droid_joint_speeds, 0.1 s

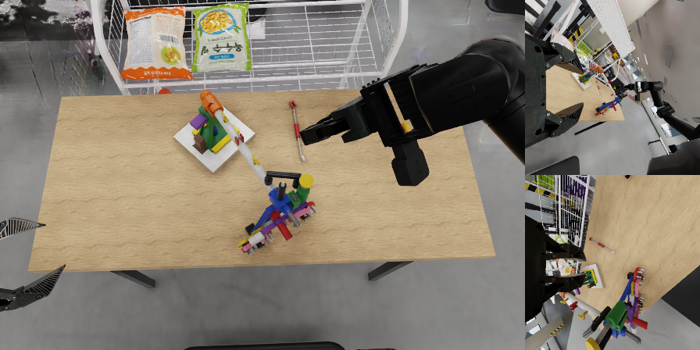R joints -65 -43 59 -89 82 -70 12, 520 -95 173, 25 49 -83, -59 76 28, 28. L joints 35 30 38 -104 26 -29 -82, 304 331 231, 49 -84 -23, -80 -34 -49, 68. Camera 157 10 846, 38 -2 -92, -3 -100 0

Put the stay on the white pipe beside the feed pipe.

[0.17, 0.16, -0.04, 0.14, -0.35, 0.29, 1.03, 0.70, 0.00, 0.00, 0.00, 0.00, 0.00, 0.00, 0.00, 0.27]
